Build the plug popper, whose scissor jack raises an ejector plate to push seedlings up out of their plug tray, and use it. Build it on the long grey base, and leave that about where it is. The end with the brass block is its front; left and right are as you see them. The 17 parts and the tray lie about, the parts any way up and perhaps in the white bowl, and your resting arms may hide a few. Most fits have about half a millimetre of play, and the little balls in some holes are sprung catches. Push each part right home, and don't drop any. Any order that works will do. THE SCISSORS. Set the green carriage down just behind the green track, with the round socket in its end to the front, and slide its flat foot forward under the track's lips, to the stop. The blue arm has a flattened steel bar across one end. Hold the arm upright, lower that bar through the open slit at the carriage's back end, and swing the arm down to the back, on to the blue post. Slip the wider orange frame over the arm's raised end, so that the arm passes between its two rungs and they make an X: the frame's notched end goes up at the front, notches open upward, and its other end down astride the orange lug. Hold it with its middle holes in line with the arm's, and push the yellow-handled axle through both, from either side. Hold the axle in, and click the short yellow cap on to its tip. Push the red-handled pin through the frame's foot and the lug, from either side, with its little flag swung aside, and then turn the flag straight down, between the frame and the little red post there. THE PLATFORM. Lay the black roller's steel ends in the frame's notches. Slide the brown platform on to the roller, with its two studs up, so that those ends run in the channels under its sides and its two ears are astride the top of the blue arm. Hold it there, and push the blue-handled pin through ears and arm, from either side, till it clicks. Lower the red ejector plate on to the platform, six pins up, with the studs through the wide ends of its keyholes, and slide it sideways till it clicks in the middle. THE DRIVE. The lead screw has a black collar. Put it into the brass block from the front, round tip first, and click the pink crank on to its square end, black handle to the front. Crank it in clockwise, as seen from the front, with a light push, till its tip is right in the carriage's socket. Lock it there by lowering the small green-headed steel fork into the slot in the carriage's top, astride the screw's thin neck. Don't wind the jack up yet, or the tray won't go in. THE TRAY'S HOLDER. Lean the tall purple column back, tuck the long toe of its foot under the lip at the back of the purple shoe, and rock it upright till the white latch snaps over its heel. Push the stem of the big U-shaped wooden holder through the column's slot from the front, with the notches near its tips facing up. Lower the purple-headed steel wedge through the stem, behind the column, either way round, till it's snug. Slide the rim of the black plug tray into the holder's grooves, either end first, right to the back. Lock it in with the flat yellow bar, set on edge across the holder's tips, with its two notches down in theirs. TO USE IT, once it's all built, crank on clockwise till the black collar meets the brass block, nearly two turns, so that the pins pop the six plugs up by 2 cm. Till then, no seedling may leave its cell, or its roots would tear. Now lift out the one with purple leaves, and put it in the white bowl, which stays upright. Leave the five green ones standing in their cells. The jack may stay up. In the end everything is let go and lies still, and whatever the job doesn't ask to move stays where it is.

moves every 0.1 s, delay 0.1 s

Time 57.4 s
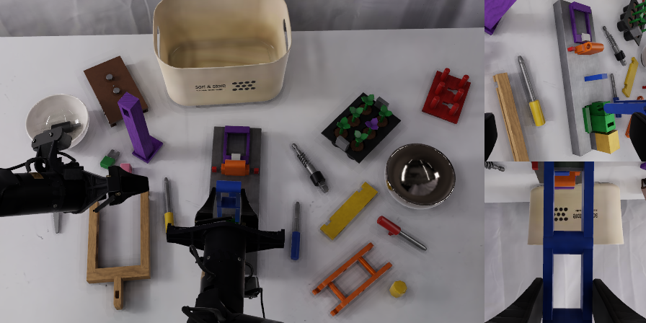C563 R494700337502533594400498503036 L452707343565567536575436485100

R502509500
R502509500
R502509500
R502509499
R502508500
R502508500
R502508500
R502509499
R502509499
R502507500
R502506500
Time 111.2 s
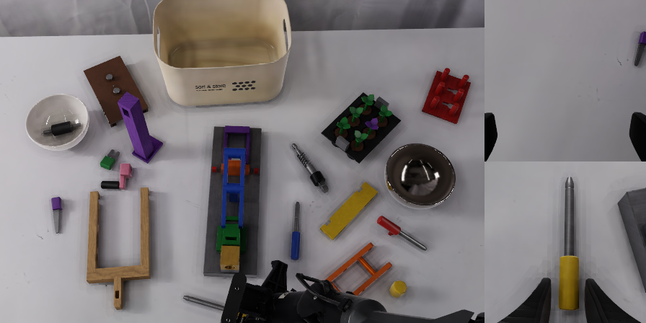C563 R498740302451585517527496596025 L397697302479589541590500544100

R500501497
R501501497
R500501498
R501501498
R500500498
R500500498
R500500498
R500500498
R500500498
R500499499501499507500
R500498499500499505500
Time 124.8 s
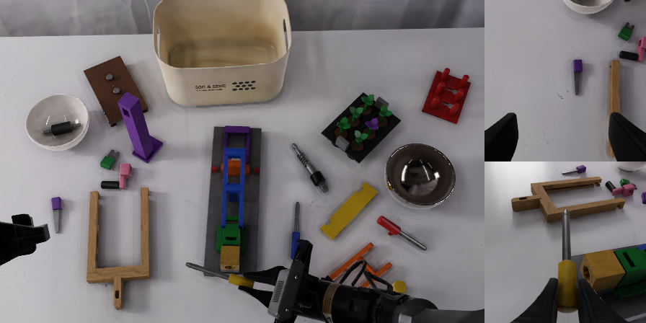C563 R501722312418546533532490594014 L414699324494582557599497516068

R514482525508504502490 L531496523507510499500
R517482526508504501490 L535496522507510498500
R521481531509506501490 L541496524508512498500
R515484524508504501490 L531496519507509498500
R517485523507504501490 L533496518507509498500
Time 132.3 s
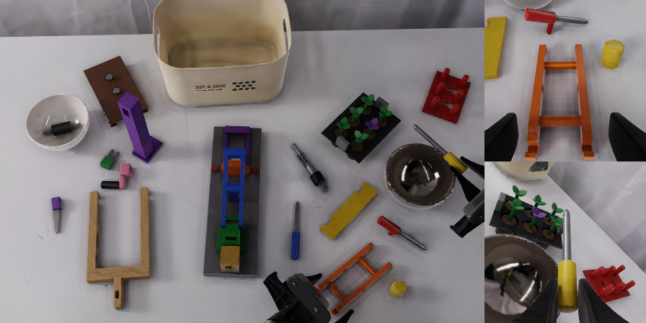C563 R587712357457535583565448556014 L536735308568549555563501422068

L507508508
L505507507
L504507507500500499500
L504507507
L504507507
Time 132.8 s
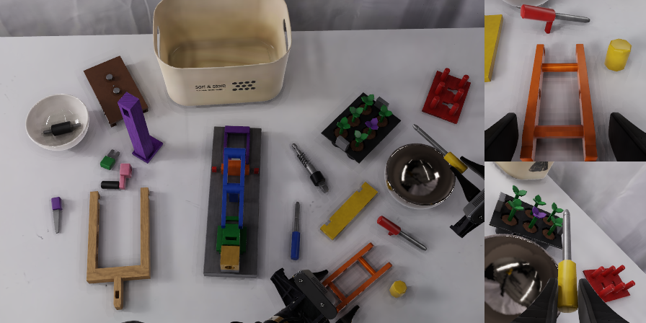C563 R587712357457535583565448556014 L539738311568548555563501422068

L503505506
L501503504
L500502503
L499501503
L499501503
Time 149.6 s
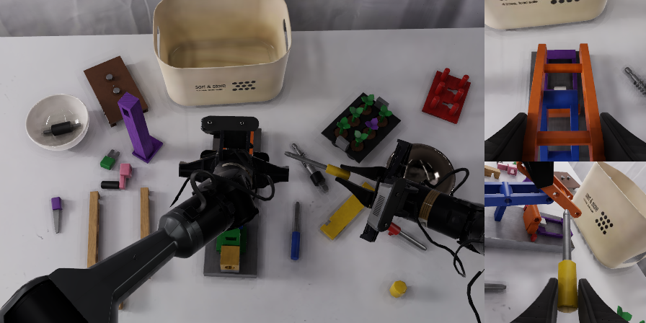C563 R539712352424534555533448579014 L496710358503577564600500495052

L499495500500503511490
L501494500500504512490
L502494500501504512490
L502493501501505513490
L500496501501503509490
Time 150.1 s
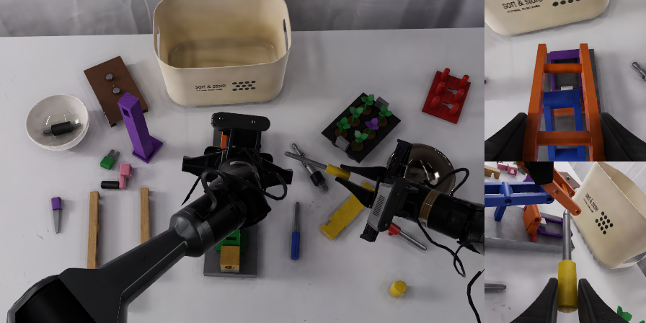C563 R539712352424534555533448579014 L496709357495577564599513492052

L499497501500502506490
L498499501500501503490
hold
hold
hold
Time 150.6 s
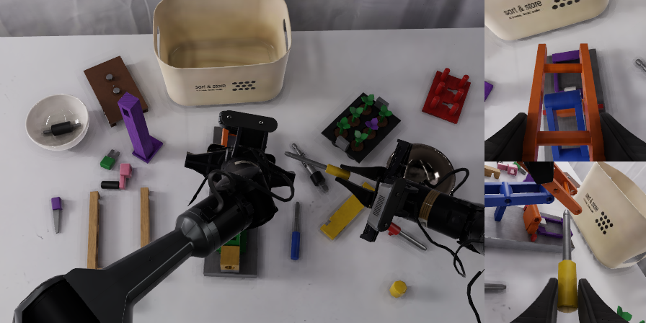C563 R539712352424534555533448579014 L496708357493576564598518489052

L499505501
L498509501
L499510501500500500490
L498509500499499498490
L497507500499498496490
L498506500499497492490
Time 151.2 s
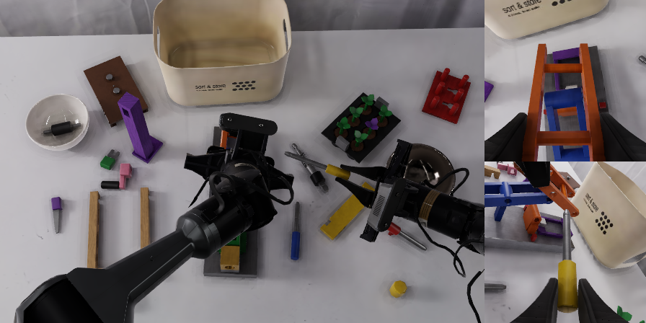C563 R539712352424534555533448579014 L496710357492576564597520488052

L498504500499496489490
L498502501499495487490
L498503500499494486490
L499506500498495489490
L499509499498496491490
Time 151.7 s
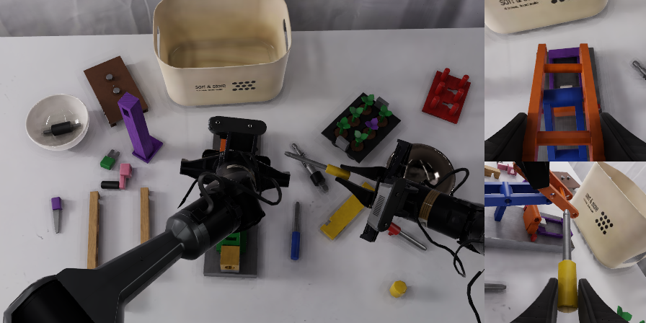C563 R539712352424534555533448579014 L496711357499576565599508492052

L500512499498497494490
L499511498498497496490
L499511497498498498490
L498510497497498499490
L498510497497498499490
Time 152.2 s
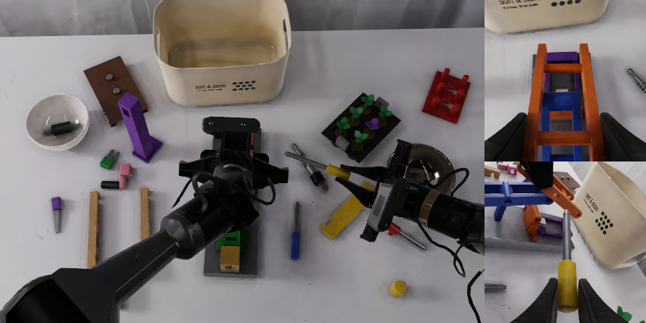C563 R539712352424534555533448579014 L496711358502575566600502494052

L498510496497499499490
L498510496497499499490
L498510496497499499490
L499510496497499499490
L499511496497499499490
L498510496497499500490
L498510497497499500490
L498510497497498500490
L498509496
L498504496
L498500497497498500490
L497500497497498500490
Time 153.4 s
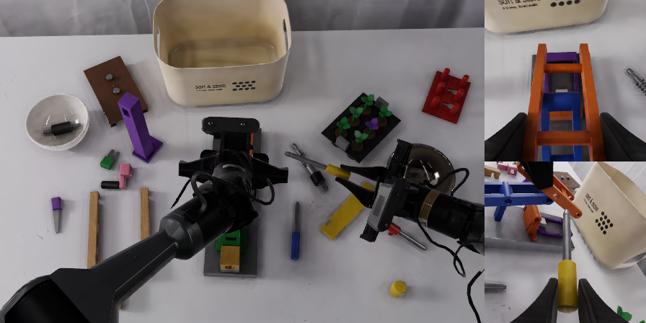C563 R539712352424534555533448579014 L496711358503575566600502494052

L498501497
L498501498
L498501498
L498501498
L498501498
L498501498
L498501498
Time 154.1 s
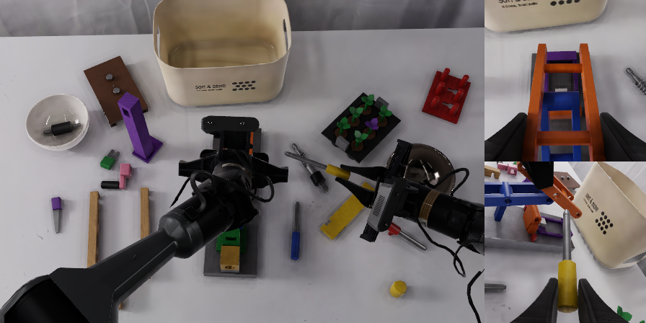C563 R539712352424534555533448579014 L496711358503576565600501494052

L498501498
L498501499
L498501499
L499502499
L499502499
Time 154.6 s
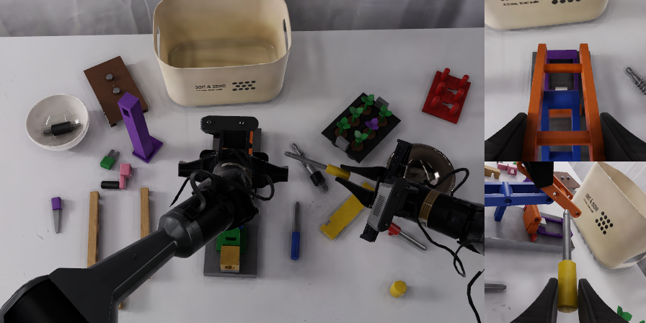C563 R539712352424534555533448579014 L496711358503577564600501495052

L500498500500502505490
L500495500501504510490
L502492500501505515490
L504490501502507516490
L504490502502506511490
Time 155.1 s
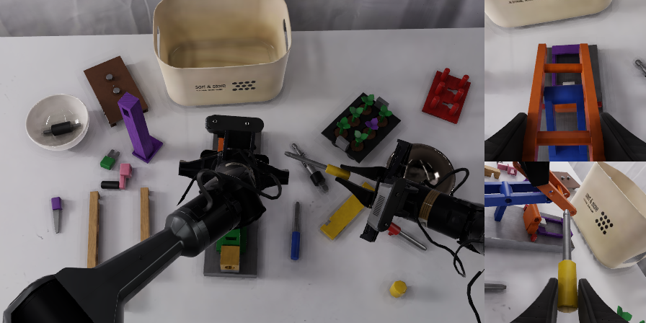C563 R539712352424534555533448579014 L495710357495578562599511494052

L503492504503504506490
L503493505503502503490
L503494505503502501490
L503494505503502501490
L503494505503502500490
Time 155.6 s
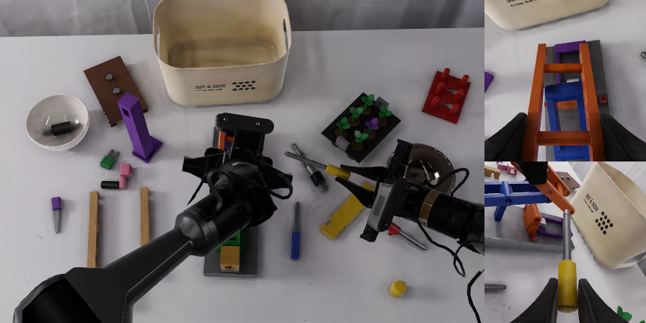C563 R539712352424534555533448579014 L495710356491578561598518491052

L503494505503502500490
L503494505503502500490
L503494505503502500490
L503494505503502500490
L503494505503502500490
L503494505503502500490
L503495504503502500490
L503497503
L503498502
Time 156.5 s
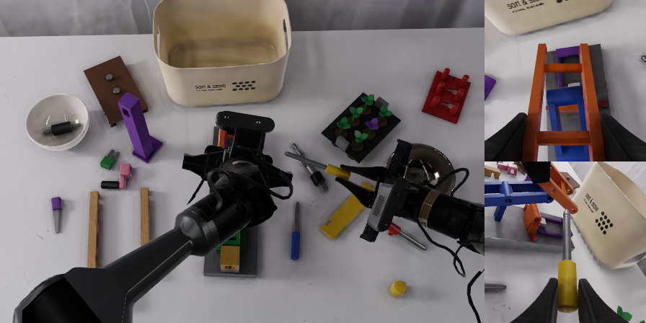C563 R539712352424534555533448579014 L495709357491577563598519491052

L503498501
L503499501
L503499501
L503499501
L503499500
L503499500
L503499500
L502499500
L502499500
L502499500
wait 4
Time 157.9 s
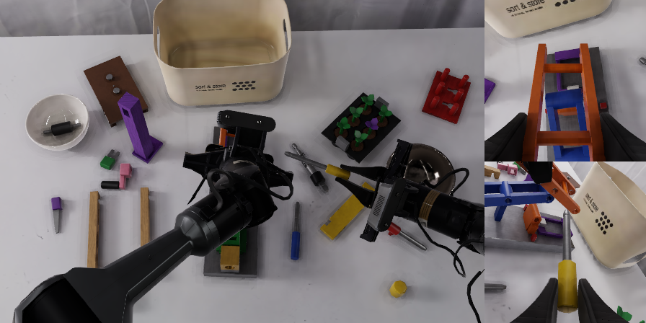C563 R539712352424534555533448579014 L496708357492577564598519490052

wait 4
L499504500
L498508501
L498508501
L496508500499499498490
L494507500498498496490
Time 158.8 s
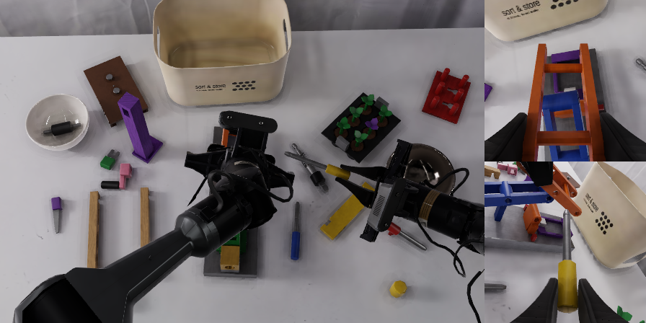C563 R539712352424534555533448579014 L497709358493576565598519488052

L494507499498496493490
L494505499498494490490
L494504499498493488490
L495504500498493487490
L496506500498494490490
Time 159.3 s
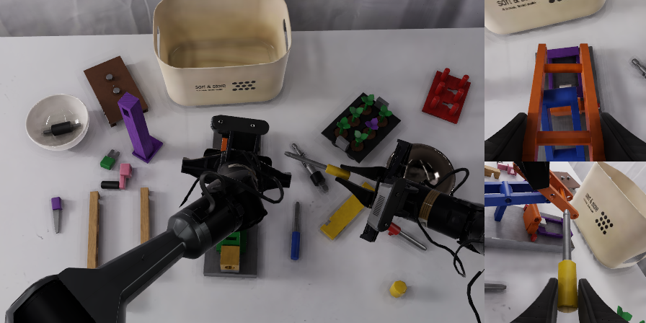C563 R539712352424534555533448579014 L496711357499577564599510491052

L497509499498495493490
L497512498498496495490
L496511498498497497490
L496511497497497498490
L495511497497498499490
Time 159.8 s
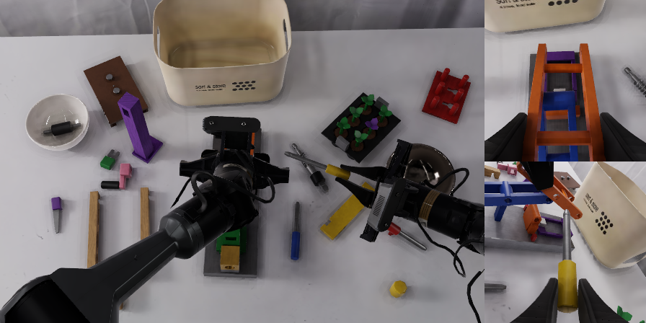C563 R539712352424534555533448579014 L497711358503576565600501494052

L495510497497498500490
L495510497497497500490
L495510496497497500490
L495510496497497500490
L494510497497497500490
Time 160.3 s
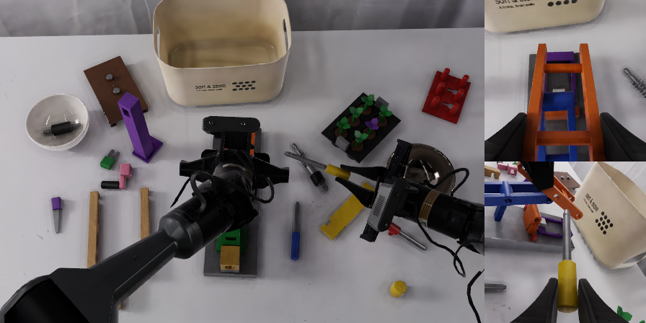C563 R539712352424534555533448579014 L497711358504576565600501493052

L494510497497497500490
L494510497497498501490
L495510496497498500490
L495510496497498500490
L495511497497498501490
L494505497497498501490
L494499496497497501490
L494500497497497501490
L494500497497497500490
L495501498497498500490
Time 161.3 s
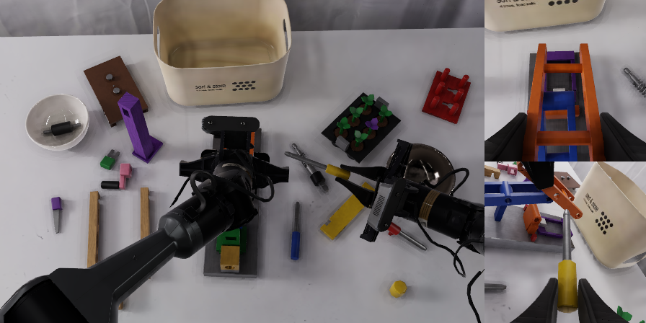C563 R539712352424534555533448579014 L496711358503576565600500494052

L495502498498498500490
L495502498498498500490
L495502498498497500490
L495502498498498500490
L495502498498498500490
L495502498498498500490
L495502498498497500490
L495502498498497500490
L495502498498498500490
L495502498
L496502499
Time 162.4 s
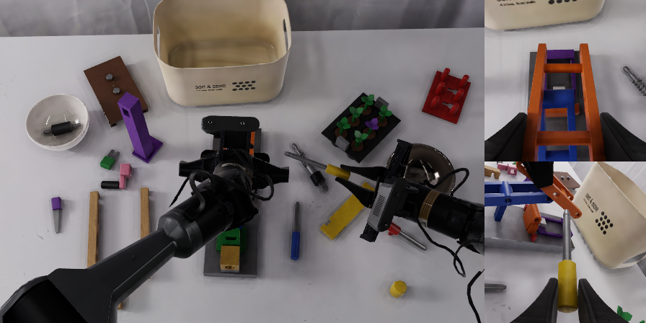C563 R539712352424534555533448579014 L496710357504577564600500494052

L495502499
L495502499
L496499499499500506490
L497496500500502511490
L498493500500503515490
L500493500501504516490
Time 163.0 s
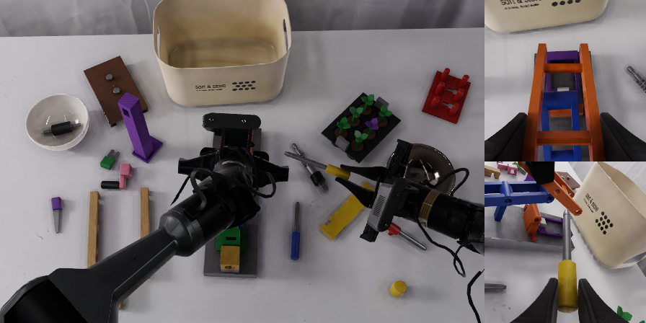C563 R539712352424534555533448579014 L496709358500577564600505493052

L500496500501504512490
L498500500500502507490
L498502501500500504490
L498502501
L498502501
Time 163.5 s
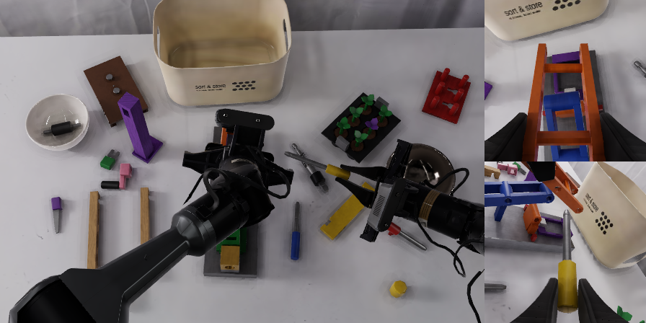C563 R539712352424534555533448579014 L496707358494576564598516489052

L498501500
L498501500
L499502500
L499501500
hold
L498502500
L498502500
L498501500
L498502500
L499502500
L498502500
L498502500
L498502500
L499502500
L499502500
L499502500
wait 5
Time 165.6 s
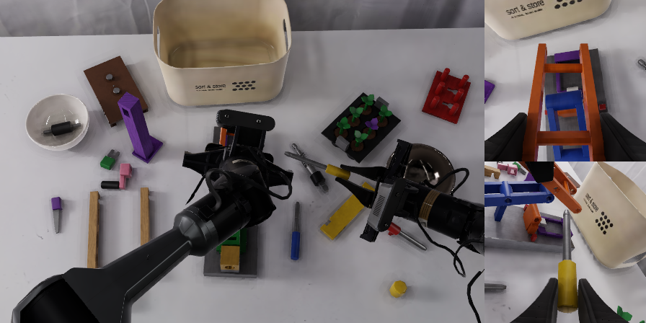C563 R539712352424534555533448579014 L496708358493576564598518490052

hold
L499505500
L499510500
L499511500
L498511500499500498490
L498508500499499497490
L498506500499498493490
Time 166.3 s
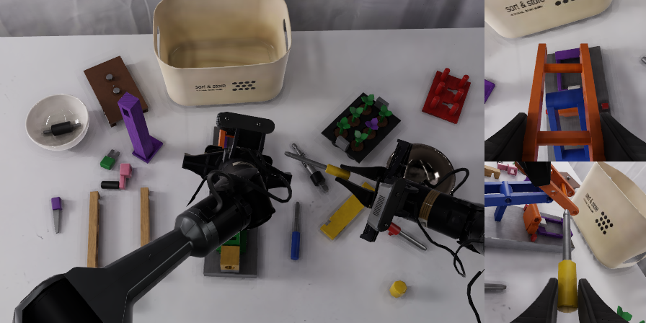C563 R539712352424534555533448579014 L495710358492576564598519489052

L498505499499496489490
L497504500499495486490
L498503500499494485490
L498506499498495488490
L499509498498496491490
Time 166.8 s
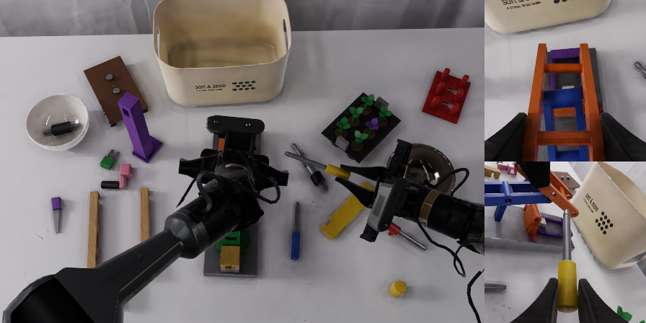C563 R539712352424534555533448579014 L495711358499576565599508493052

L500512498498497493490
L499511497498497495490
L499511497497498497490
L498511496497499498490
L498511496497499499490
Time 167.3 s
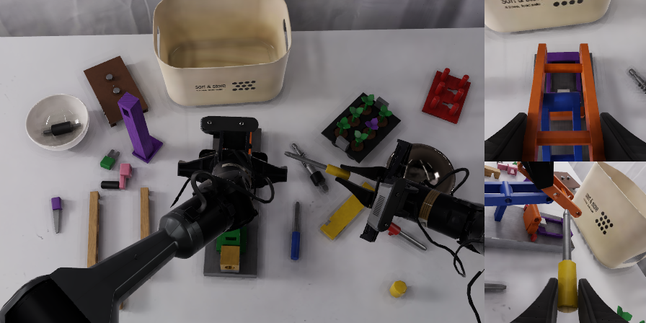C563 R539712352424534555533448579014 L495711358502576565600502495052

L498511496497499499490
L498511496497499499490
L498511496497499499490
L498511496497499499490
L498511496497499499490
L498511496497499499490
L498510496497499499490
L498509496
L498509496
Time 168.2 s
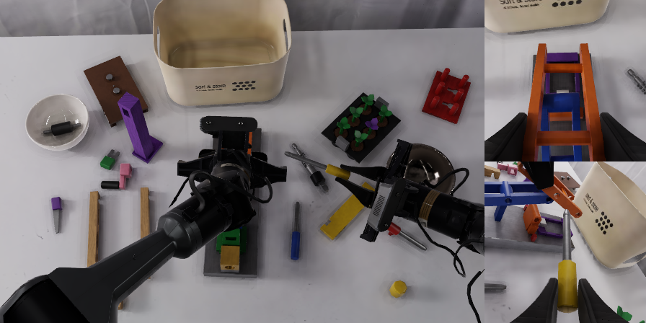C563 R539712352424534555533448579014 L496711358503575566600501494052

L498509496
L498509496497498500490
L498509496497498500490
L498509496497498500490
L497509496498498500490
L497509497498498500490
L497509497498498501490
L497509497498499501490
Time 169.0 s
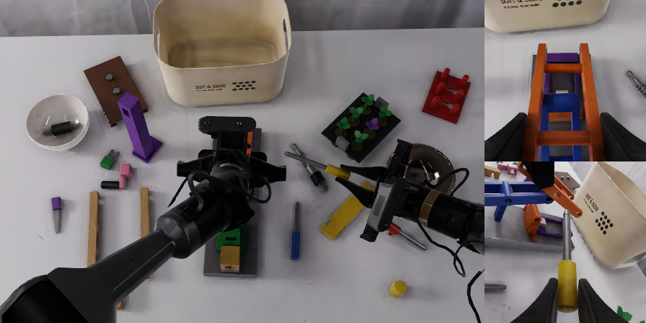C563 R539712352424534555533448579014 L495711359503575566600500495052

L497504497498499502490
L497499497498499502490
L497500497498499502490
L498500497
L498500497
L498500497
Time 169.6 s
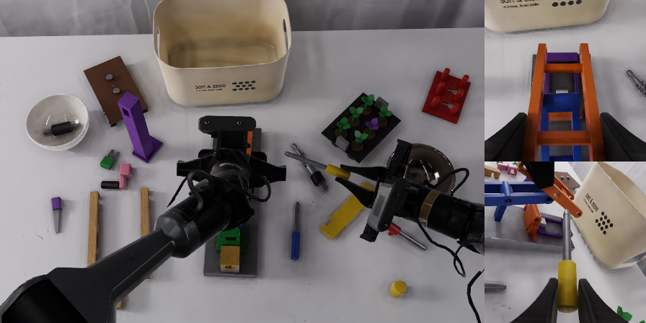C563 R539712352424534555533448579014 L495711358504576565600500495052

L498500497
L498500497
L498501498
L499501498
L499501498
L499501498
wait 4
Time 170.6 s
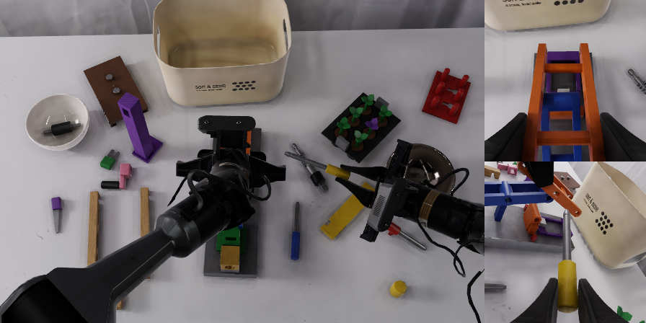C563 R539712352424534555533448579014 L495711358503576565600500496052

hold
hold
hold
L500499500500501504490
L501496499500503507490
L502494500500504510490
